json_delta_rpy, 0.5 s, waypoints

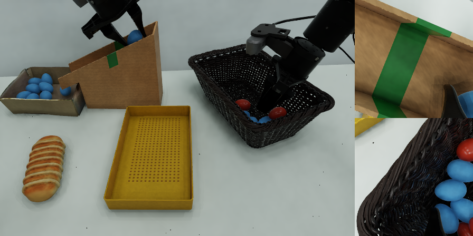R 441 -155 98, 7 34 -94, 85 -51 -12, 50. L 567 118 176, 32 -35 -88, 33 -83 45, 36. Camera 29 13 416, 75 2 -66, 1 -100 -2

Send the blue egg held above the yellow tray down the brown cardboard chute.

{"right": {"position": {"x": 7.3, "y": -5.8, "z": -5.3}, "rotation": {"roll": -0.8, "pitch": -0.9, "yaw": -0.6}}, "left": {"position": {"x": 8.3, "y": -0.5, "z": 4.9}, "rotation": {"roll": 0.1, "pitch": -2.6, "yaw": -0.1}, "grip": 0.00}}
